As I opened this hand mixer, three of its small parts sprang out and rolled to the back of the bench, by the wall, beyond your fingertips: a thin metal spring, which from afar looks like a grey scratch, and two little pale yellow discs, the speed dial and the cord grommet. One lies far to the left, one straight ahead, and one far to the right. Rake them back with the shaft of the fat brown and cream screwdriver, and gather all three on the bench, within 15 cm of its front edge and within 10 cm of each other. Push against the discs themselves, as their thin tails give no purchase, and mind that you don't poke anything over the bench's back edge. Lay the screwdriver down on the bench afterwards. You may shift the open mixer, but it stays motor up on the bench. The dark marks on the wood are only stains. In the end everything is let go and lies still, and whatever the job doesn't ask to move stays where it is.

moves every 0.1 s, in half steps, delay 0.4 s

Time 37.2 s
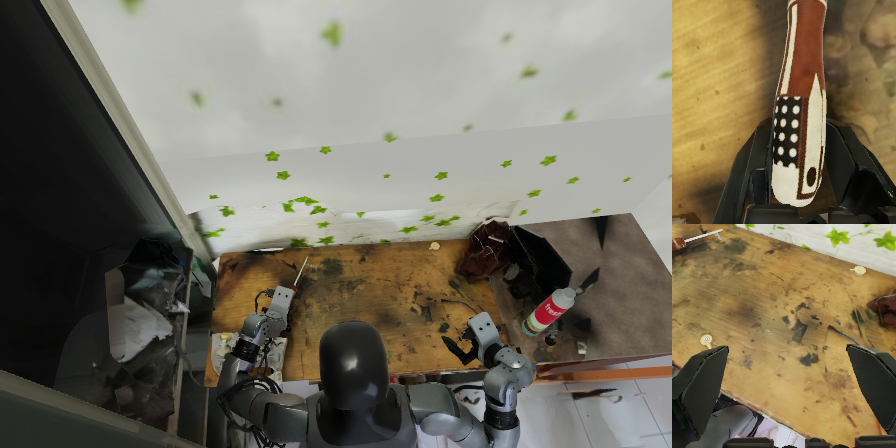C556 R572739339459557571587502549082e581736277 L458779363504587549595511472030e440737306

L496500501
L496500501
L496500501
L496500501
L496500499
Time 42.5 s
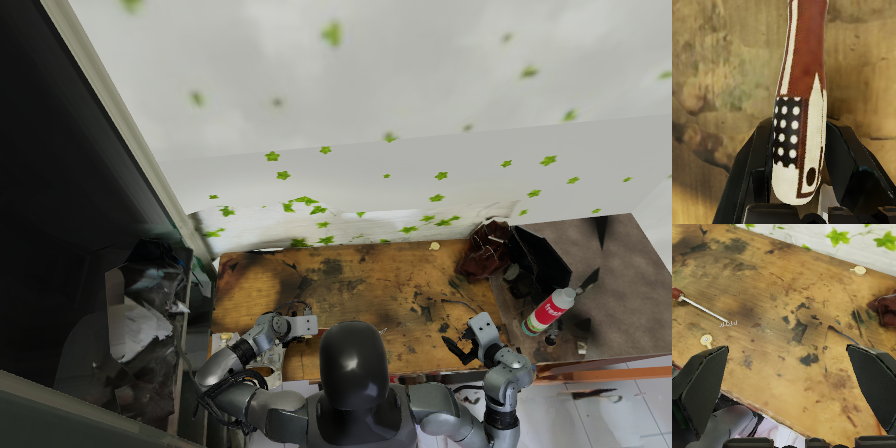C556 R572739339459557571587502549082e581736277 L475778351543588519507517402030e433722305

L549484518491454493490
L545488518493452492490
L545488520493454492490e555554535
L544490520493454492490e565560532
L540494522493452492490
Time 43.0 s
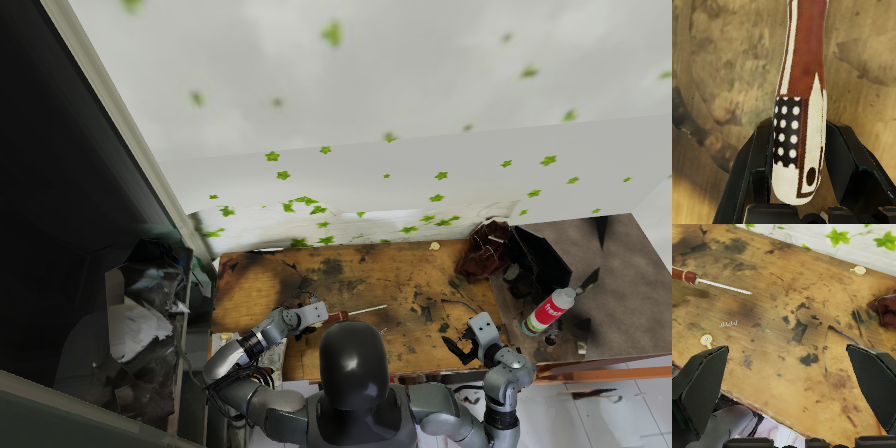C556 R572739339459557571587502549082e581736277 L483774356542586528532515406030e437724310

L536498523494452494490
L539502520493452492490
L537504521494452494490
L540506517495454491490
L550510514493458488490
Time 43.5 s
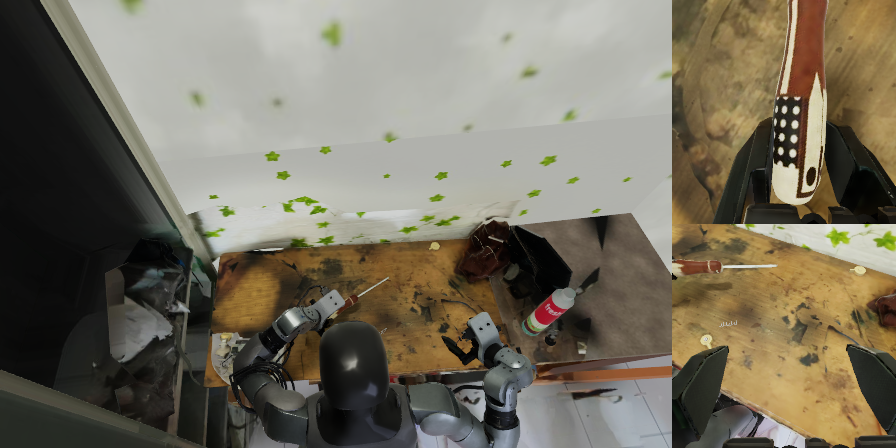C556 R572739339459557571587502549082e581736277 L493773360535586538562510422030e450736317

L548512517496456489490
L533506514497472492490e524502502
L531508510499476492490e512498504
L531508510500478494490
L553508504498480488490
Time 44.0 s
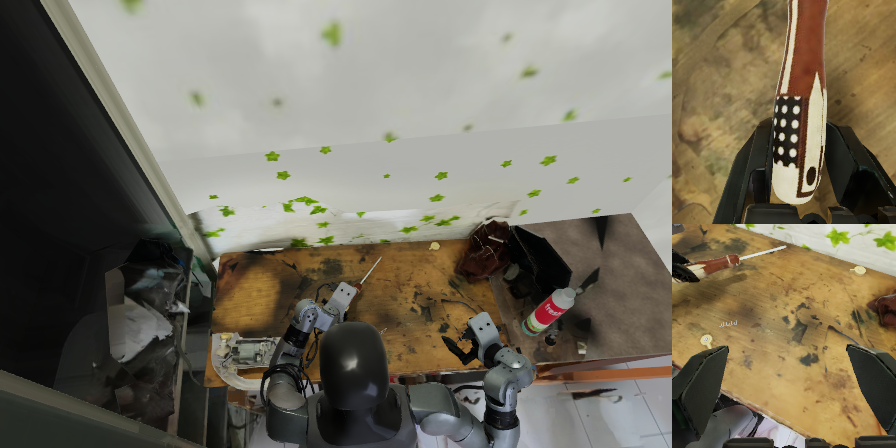C556 R572739339459557571587502549082e581736277 L501775365523586546585505448030e467744319

L537506502497486492490
L520508503497490499490
L518508502498494501490
L522510503497496499490
L523508504499496498490
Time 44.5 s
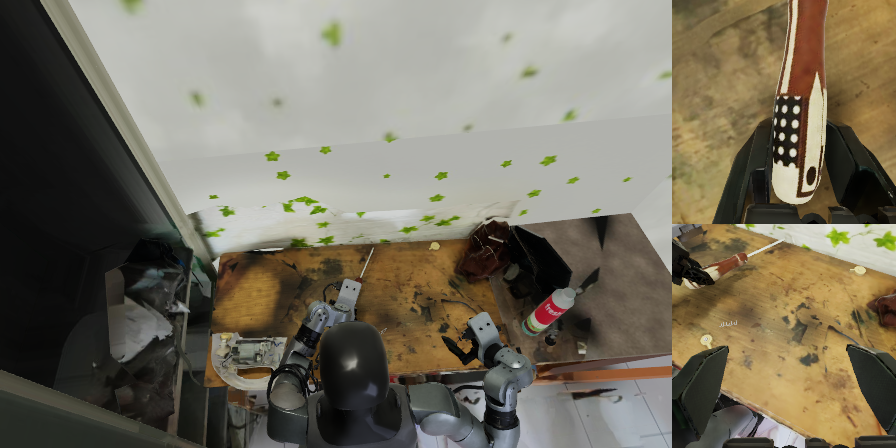C556 R572739339459557571587502549082e581736277 L507777368516586549594501467030e472745318

L520508503497498499490
L519508500
L515502501
L517498500
L515498499
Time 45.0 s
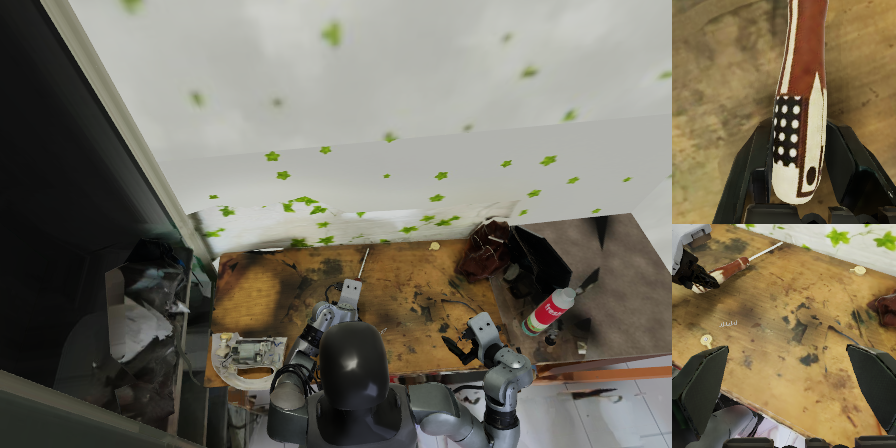C556 R572739339459557571587502549082e581736277 L507781369512587547597501474030e474745318

L514498497
L514498497
L514498497
L512498498
L509498497
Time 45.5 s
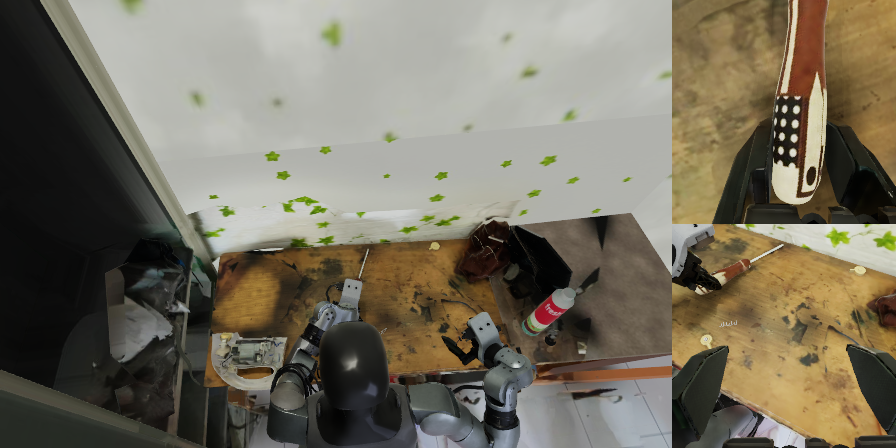C556 R572739339459557571587502549082e581736277 L508782369512588547597500475030e475745319

L506498498
L504498499
hold
hold
R500500500500500500475 L502498499498500501528
